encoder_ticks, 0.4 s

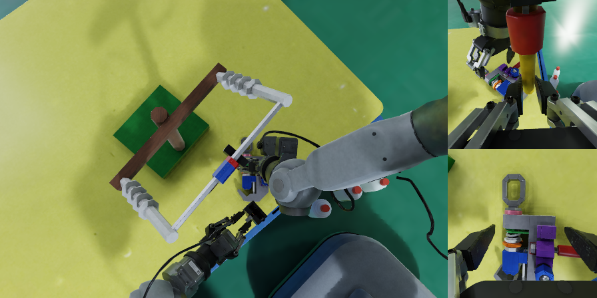R joints 45 83 -117 94 -151 26 29, 507 -72 37, 28 -7 -96, -65 -75 -13, 92. L joints 11 -34 46 -91 -45 -1 51, 422 47 132, 0 -87 -50, -100 0 0, 16. Camera 463 91 957, 14 -13 -98, -67 -74 0
2558,2989,716,3119,326,2346,2378,92,2171,1664,2566,1007,1538,2034,2631,16

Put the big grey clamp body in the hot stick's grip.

2536,2993,710,3097,320,2341,2368,90,2171,1664,2566,1007,1538,2034,2631,0
